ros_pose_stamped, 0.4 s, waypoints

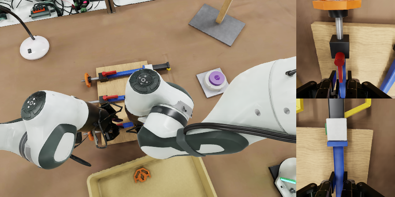R 341 8 46, 0 11 -99, -100 1 0, 18. L 344 69 69, 0 -42 -91, 100 -2 0, 26. Camera 156 3 778, 35 -8 -93, -24 -97 0
right_pose: {position: {x: 0.3410, y: 0.0075, z: 0.0464}, orientation: {x: -0.704, y: 0.708, z: 0.040, w: 0.040}}
right_gripper: {position: 0.0185}
left_pose: {position: {x: 0.3437, y: 0.0688, z: 0.0694}, orientation: {x: 0.697, y: 0.684, z: -0.151, w: 0.150}}
left_gripper: {position: 0.0259}

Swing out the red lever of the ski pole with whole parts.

right_pose: {position: {x: 0.3410, y: 0.0075, z: 0.0464}, orientation: {x: -0.703, y: 0.709, z: 0.040, w: 0.040}}
right_gripper: {position: 0.0002}
left_pose: {position: {x: 0.3759, y: 0.0714, z: 0.0698}, orientation: {x: 0.697, y: 0.684, z: -0.151, w: 0.151}}
left_gripper: {position: 0.0256}
